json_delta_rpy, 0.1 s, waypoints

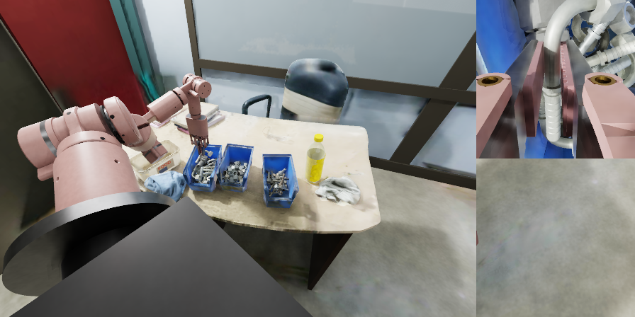R 583 -455 9, 75 0 -67, 2 -100 2, 81. L 439 677 110, 0 1 -100, 43 -90 -1, 9. Base. Head 44 42. Camera 41 39 724, 53 53 -67, 70 -71 -1

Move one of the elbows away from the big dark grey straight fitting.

{"right": {"position": {"x": 0.4, "y": 0.2, "z": 0.4}, "rotation": {"roll": 0.0, "pitch": -0.2, "yaw": 0.1}}, "left": {"position": {"x": -4.7, "y": -18.1, "z": 0.0}, "rotation": {"roll": 0.3, "pitch": 0.0, "yaw": 11.3}, "grip": 0.00}, "head": {"pan": -0.9, "tilt": 0.0}}
